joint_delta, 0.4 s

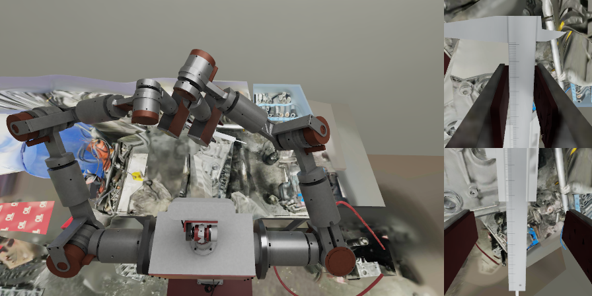R joints 35 111 35 -46 77 135 -2, 365 -26 588, 27 -23 -93, 86 -37 34, 60. L joints -49 79 161 88 56 98 -157, 424 78 545, 29 -26 -92, 86 -36 37, 16. Camera -116 -35 1268, 52 -1 -85, 1 -100 2

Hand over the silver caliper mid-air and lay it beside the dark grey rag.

R562515461574543484461501 L500500500500500500500484
